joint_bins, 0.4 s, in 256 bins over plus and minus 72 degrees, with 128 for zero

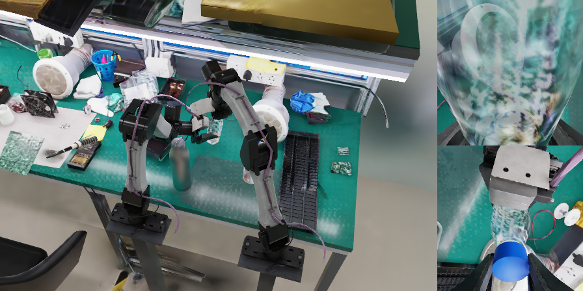R joints 41 120 133 -82 6 -83, 362 51 258, 32 15 -93, 78 52 35, 27. L joints -2 111 45 38 60 45, 405 79 124, 41 -88 -23, -88 -32 -35, 55. Camera -610 -218 1260, 63 17 -76, 27 -96 0

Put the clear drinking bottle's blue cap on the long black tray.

128 130 137 121 126 97 0 128 128 128 128 128 128 42
